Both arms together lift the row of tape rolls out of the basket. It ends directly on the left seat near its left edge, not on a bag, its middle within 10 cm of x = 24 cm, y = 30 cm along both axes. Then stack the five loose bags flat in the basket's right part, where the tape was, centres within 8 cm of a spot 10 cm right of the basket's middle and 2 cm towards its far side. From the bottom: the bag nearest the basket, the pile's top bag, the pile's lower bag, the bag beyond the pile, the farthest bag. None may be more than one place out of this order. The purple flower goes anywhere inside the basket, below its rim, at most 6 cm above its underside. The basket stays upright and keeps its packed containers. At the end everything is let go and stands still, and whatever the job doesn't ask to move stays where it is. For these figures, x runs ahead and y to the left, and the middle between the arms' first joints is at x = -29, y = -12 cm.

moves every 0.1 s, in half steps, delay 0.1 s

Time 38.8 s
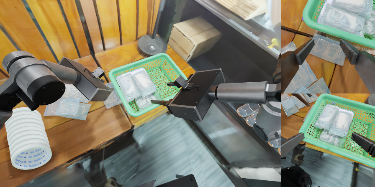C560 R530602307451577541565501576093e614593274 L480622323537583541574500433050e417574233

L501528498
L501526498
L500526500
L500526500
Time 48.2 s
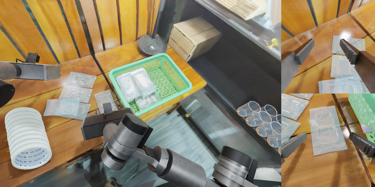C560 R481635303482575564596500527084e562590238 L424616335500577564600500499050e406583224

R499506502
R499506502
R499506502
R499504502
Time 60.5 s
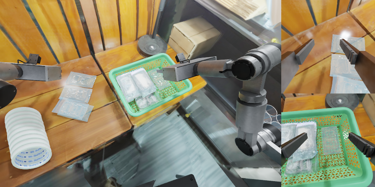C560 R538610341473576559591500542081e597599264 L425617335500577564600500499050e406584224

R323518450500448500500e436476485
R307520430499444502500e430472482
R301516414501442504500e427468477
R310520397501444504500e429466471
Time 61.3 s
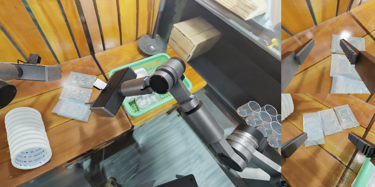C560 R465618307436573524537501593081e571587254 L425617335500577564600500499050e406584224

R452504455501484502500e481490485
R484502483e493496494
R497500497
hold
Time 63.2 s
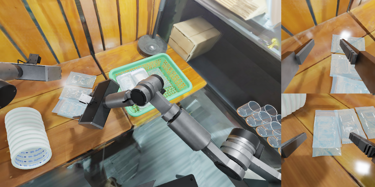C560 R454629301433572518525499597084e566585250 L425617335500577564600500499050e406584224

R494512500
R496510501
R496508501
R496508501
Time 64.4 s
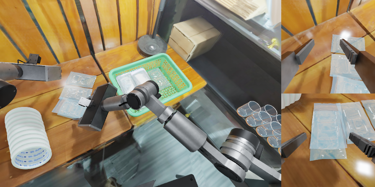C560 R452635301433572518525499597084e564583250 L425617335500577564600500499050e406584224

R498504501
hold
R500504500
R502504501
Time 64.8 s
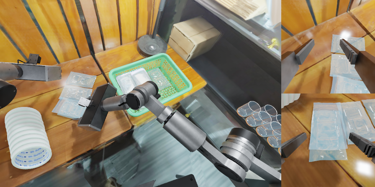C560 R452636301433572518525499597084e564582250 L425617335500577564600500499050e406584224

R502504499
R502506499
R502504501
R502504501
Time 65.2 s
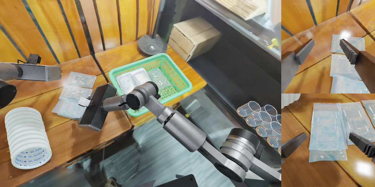C560 R452636301432572518525499597084e564583249 L425617335500577564600500499050e406584224

R502504499e496502491
R502504501e494500490
hold
hold
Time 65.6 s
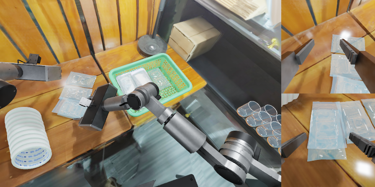C560 R452637301432572518525499597084e564583248 L425617335500577564600500499050e406584224

hold
hold
R501502496498498499500
R500504492498496499500
R499502496498498501470
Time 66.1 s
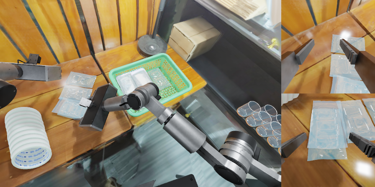C560 R452637301432572517523499597084e564583248 L425617335500577564600500499050e406584224

R501500498498500499470
R500500500500500500481
R500500500500500500488
R502500501500500500488
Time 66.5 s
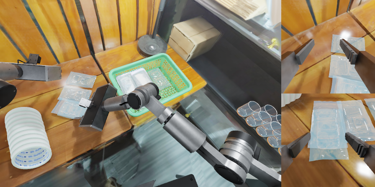C560 R452637300432572516523500597067e564583249 L425617335500577564600500499050e406584224

R500500500500500500488
R500492500
R500484500
R511452497
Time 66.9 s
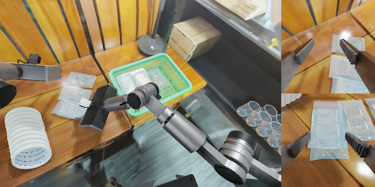C560 R452636300432572515523501597067e564583249 L425617335500577564600500499050e406584224

R522422495
R522426493
R519432497
R517432498
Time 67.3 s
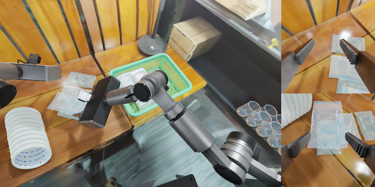C560 R456621299432572515523501597067e565584249 L425617335500577564600500499050e406584224

R517432498
R509462498
R502492501
hold
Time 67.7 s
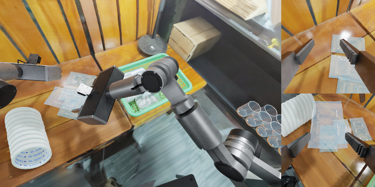C560 R458611298432572516523500597067e565583250 L425617335500577564600500499050e406584224

hold
R508500508500502500490e504506501
R531498533499510502490e514516504
R562498564499520504490e525528508
R595500589498530501490e536538511
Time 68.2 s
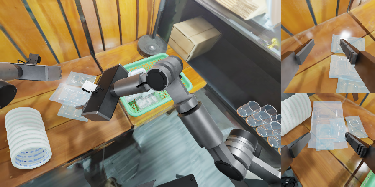C560 R463610303432571519528501596067e567585251 L425617335500577564600500499050e406584224

R628504603498538501490e546544512
R656510607498544501490e556554508
R682516605498550499490e563556504
R693520591499550498490e565556498
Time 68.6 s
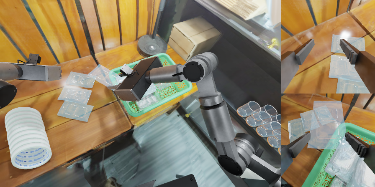C560 R492611325440571537555503583067e577595252 L425617335500577564600500499050e406584224

R697518576501550496490e565552496
R686518554501546496490e562548491
R664512536503540497490e552538489
R625508520503530497490e540528490
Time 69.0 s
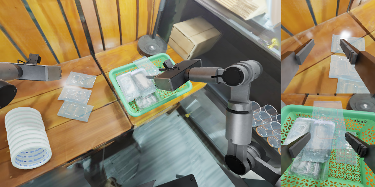C560 R532615340458572556581501559067e590605251 L425617335500577564600500499050e406584224

R574504509501516496490e524514496
R526502503501506498490e508504500
R504500501
hold
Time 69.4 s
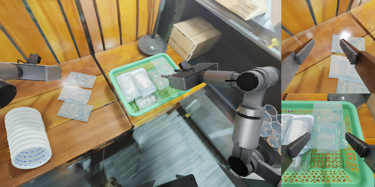C560 R546616341466572561587499549067e595609250 L425617335500577564600500499050e406584224

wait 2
R502512501
R502524501
R500516500
R500516500
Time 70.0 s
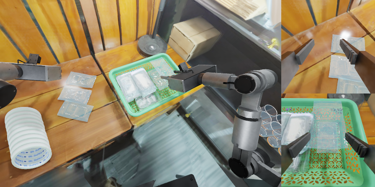C560 R546618341466572561587500549067e595610249 L425617335500577564600500499050e406584224

R500524500
R500518500
R502516501
R502524501
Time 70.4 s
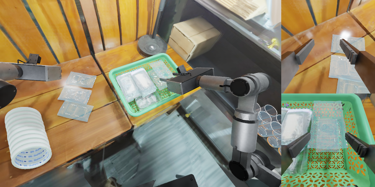C560 R546622342466572561587500549067e596612247 L425617335500577564600500499050e406584224

R500518500
R500516500
R500524500
R501518498
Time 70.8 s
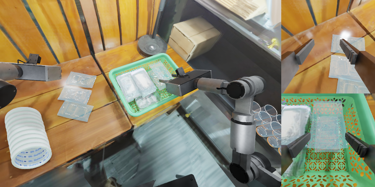C560 R546626342466572561587500549067e597613245 L425617335500577564600500499050e406584224

R502516501499502502490
R502524501
R500516500
R500516500
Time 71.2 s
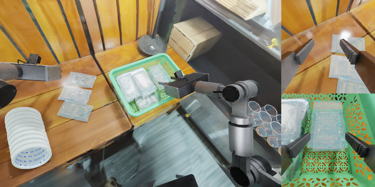C560 R546630341466572561588500548067e598615243 L425617335500577564600500499050e406584224

R500524500
R500516500
R500512500
R500516500
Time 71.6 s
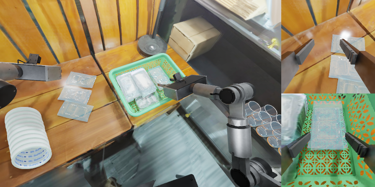C560 R546634342466572561588501548067e599616241 L425617335500577564600500499050e406584224

R500512500500500500514
R500504500500500500511
R500500500500500500505
hold
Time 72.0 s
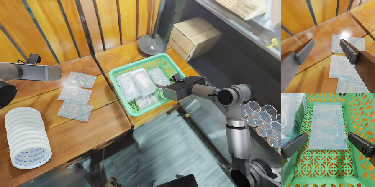C560 R546635342466571561588501548079e599616240 L425617335500577564600500499050e406584224

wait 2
R500492500
R500484500
R500456500
R500428500
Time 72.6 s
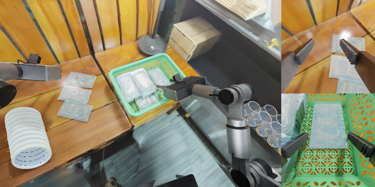C560 R546634341466572560588501548078e599615242 L425617335500577564600500499050e406584224

R499420502
R499420502
R500420500
R500420500
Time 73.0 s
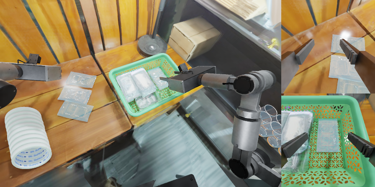C560 R546617341466572560587500548078e595610249 L425617335500577564600500499050e406584224

R499454502
R499488502
hold
hold
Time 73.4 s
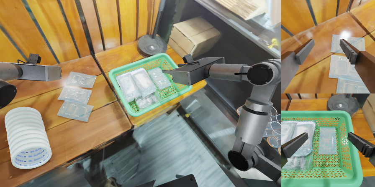C560 R546608342466571561588500548078e593605254 L425617335500577564600500499050e406584224

hold
R486502498500496500500e496498501
R450506493498486499500e484492500
R405510486498474499500e469482500
R362512473498462499500e457476497
R332514455498454499500e448470495
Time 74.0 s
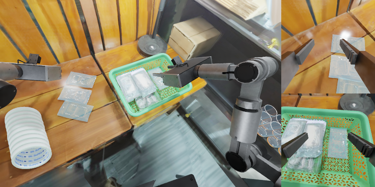C560 R532611339458573554580501560078e588603253 L425617335500577564600500499050e406584224

R314512435499450502500e443466489
R309516416499448502500e440464484
R315516399501450502500e441462481
R334514391501452502500e447464480
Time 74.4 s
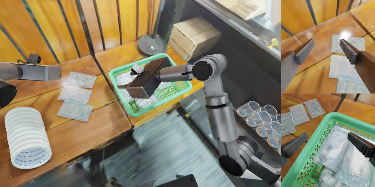C560 R492615324441573535552502585078e576595251 L425617335500577564600500499050e406584224

R357518389502458501500e452464479
R389514401502466501500e461472482
R419510421502474501500e471476484
R454506453502486501500e484486492
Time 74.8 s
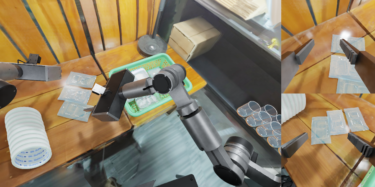C560 R464618302432572516525501597078e567589247 L425617335500577564600500499050e406584224

R482502481e495494497
R497500497
hold
hold
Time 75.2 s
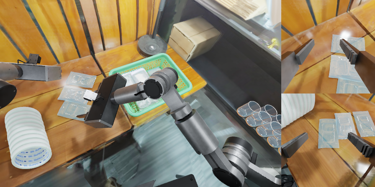C560 R460619298432572514521500598078e565587246 L425617335500577564600500499050e406584224

hold
R500510500500500500507
R498522499500500500507
R496526499
R498526499
R498526499500502500500
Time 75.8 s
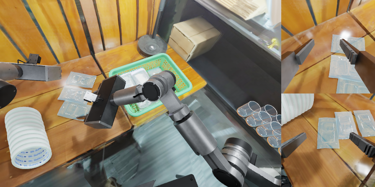C560 R460623298432571515521500598085e566589246 L425617335500577564600500499050e406584224

R498526499
R496526499
R496526499498502499500
R498526499
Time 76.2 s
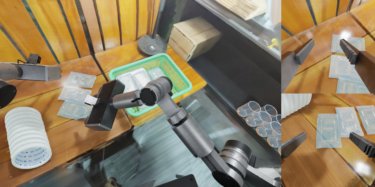C560 R459627298432571515522500598085e566590245 L425617335500577564600500499050e406584224

R498526499
R494524500
R493520502
R493518502
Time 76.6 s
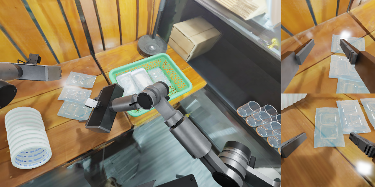C560 R458634298432572515522501597085e566590244 L425617335500577564600500499050e406584224

R491518502
R491516502
R491518502
R498516499
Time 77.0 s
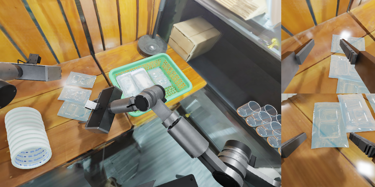C560 R457638298432572515522501597085e566590245 L425617335500577564600500499050e406584224

R505514497
R504510499500500500470
R502502501500500500470
R500500500500500500480
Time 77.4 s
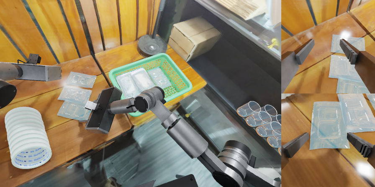C560 R456639299432571515522500598071e566590245 L425617335500577564600500499050e406584224

R500500500500500500488
R500500500500500500488
R500500500500500500488
R500494500
R500484500
R511452497
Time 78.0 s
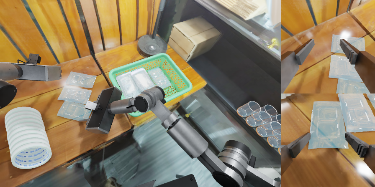C560 R457639298432571515522500598067e566590244 L425617335500577564600500499050e406584224

R522424495
R524418496
R519418497
R520424495
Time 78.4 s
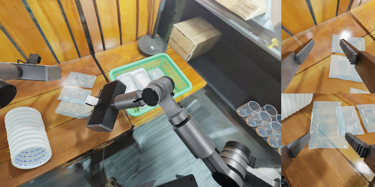C560 R461624297432572515522501598067e566590244 L425617335500577564600500499050e406584224

R518422494
R509456498
R502488501
hold
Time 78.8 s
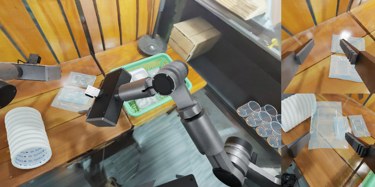C560 R463611297432571515522500598067e566587246 L425617335500577564600500499050e406584224

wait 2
R508500510500504500490e502502501
R534500538500514500490e512512503
R571502570498526499490e523524506
R607506598498536501490e535536509
